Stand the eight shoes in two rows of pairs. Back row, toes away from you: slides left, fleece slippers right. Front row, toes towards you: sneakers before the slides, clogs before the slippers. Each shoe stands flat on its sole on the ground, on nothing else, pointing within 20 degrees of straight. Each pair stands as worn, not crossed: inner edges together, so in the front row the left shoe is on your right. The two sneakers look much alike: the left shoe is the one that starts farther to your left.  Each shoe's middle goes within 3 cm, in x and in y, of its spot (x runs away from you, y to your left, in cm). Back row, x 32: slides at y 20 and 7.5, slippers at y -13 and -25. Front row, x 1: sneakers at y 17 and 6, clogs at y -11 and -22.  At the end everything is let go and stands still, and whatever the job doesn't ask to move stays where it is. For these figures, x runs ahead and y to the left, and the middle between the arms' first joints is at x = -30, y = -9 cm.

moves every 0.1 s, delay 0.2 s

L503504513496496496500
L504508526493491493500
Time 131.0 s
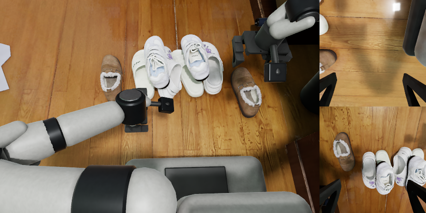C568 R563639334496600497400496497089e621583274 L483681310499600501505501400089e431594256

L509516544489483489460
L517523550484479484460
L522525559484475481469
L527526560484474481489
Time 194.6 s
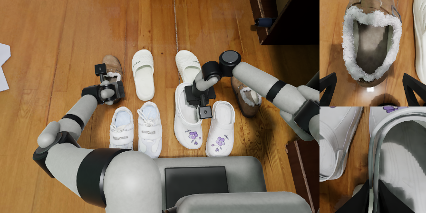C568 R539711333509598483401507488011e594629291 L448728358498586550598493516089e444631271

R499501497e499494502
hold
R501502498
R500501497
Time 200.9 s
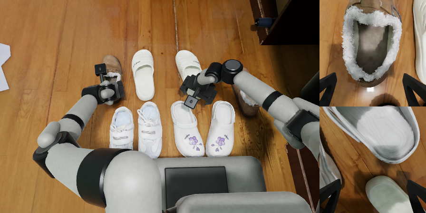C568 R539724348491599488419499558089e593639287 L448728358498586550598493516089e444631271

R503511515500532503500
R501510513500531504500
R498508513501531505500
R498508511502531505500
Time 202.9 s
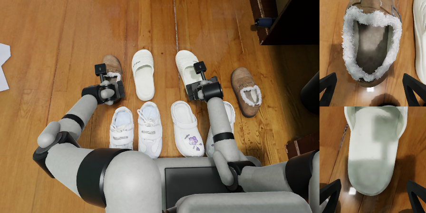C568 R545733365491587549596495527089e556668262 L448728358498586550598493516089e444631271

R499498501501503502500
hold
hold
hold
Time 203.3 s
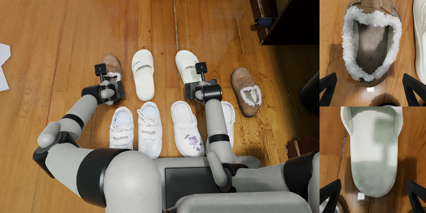C568 R544733365492585552599499517089e552667261 L448728358498586550598493516089e444631271

hold
R500506500
R501513500
R500521501
R498523503
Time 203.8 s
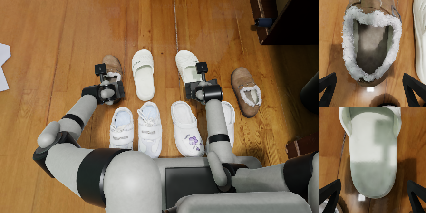C568 R545735366492584553599499516089e552667262 L448728358498586550598493516089e444631271

R498518507
R497511510
R497507509
R497505506
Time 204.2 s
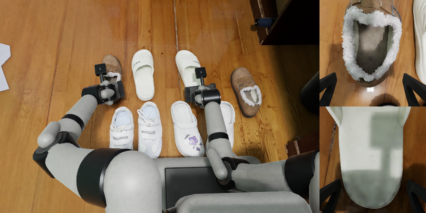C568 R545744366492585552599500516089e552665265 L448728358498586550598493516089e444631271

R498504504
R498503503
R499501502
R499499502
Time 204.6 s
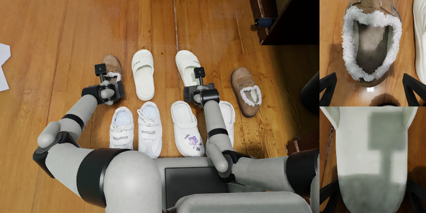C568 R544746368492585552599500516089e552663269 L448728358498586550598493516089e444631271

R499499502500499500460
R499499502500499500460
R499499501500499500460
R499499500500499500460
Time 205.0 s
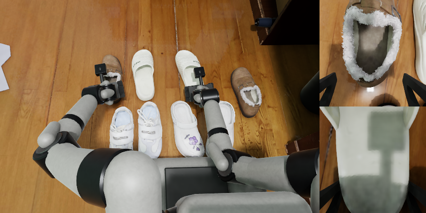C568 R544746368492585552599500516081e552663269 L448728358498586550598493516089e444631271

R499499501500500500460
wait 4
R500487500
R500474500
R488461504498501508490
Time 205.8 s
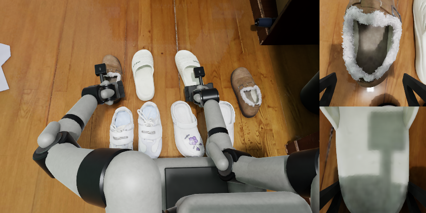C568 R544746368492585552599500516081e552663269 L448728358498586550598493516089e444631271

R477457504494503515490
R456480505497504512490
R438503509502504506490
R443517501501505502490
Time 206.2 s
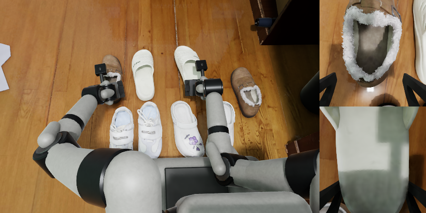C568 R539733368484587547599511512081e549663268 L448728358498586550598493516089e444631271

R462516497501505499490e493487513
R484505502502504499490e502494508
R498497505
R504495505
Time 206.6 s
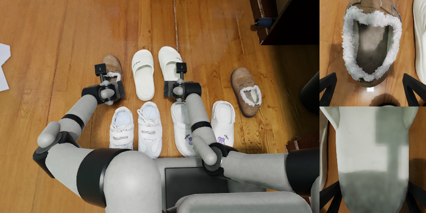C568 R518739367484586549599515507081e542657272 L448728358498586550598493516089e444631271

R504497504
R503498503
R502499502
R501499502
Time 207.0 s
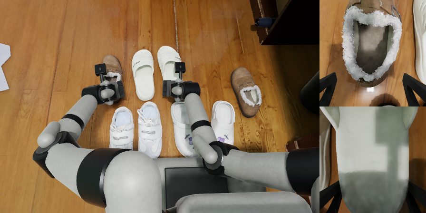C568 R518738368484586549599515506081e542657273 L448728358498586550598493516089e444631271

hold
hold
hold
hold
